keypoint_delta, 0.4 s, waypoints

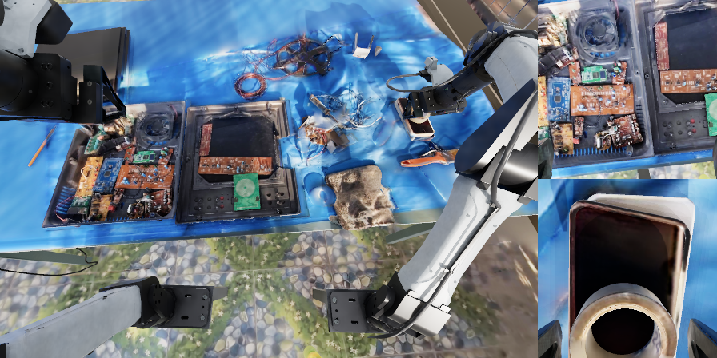R 426 501 434, -4 97 26, 99 0 14, 79. L -267 246 225, 1 89 45, 100 1 -4, 98. Camera 547, -1 91 42, 100 1 0

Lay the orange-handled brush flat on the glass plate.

R496443494507502516517494504 L500500500504500500495500500
